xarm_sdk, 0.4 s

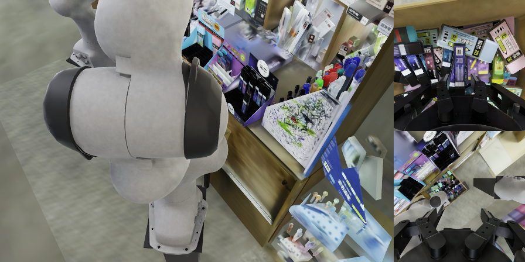R 184 -102 429, -1 -3 -100, -54 -84 3, 85. L 192 61 -204, -2 1 -100, 0 100 1, 42. Camera -125 -739 925, 27 52 -81, 88 -47 0
right.set_servo_cartesian([184.1, -102.3, 429.1, 178.4, -0.5, -32.8])
right.set_gripper_position(849)
left.set_servo_cartesian([192.2, 61.0, -204.3, 179.3, -1.2, -179.9])
left.set_gripper_position(417)

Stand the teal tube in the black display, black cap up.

right.set_servo_cartesian([184.1, -102.3, 429.2, 178.4, -0.4, -32.7])
left.set_servo_cartesian([192.8, 60.5, -221.2, 180.0, -1.5, -179.6])
left.set_gripper_position(418)
